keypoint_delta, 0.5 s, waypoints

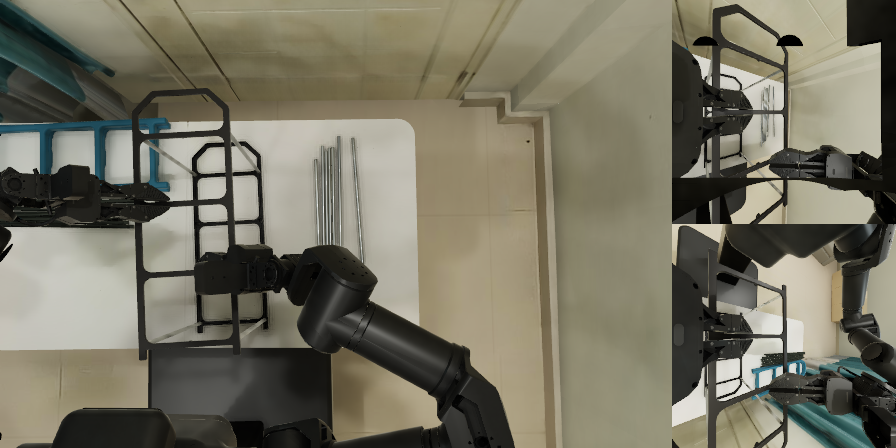R -241 993 -3, -69 72 -4, -6 0 100, 11. L -325 993 123, 71 71 4, 5 0 -100, 11. Camera 1434, 0 100 9, 100 0 0

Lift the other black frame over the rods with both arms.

R500502502500499509501499487 L499504501500499510502500488
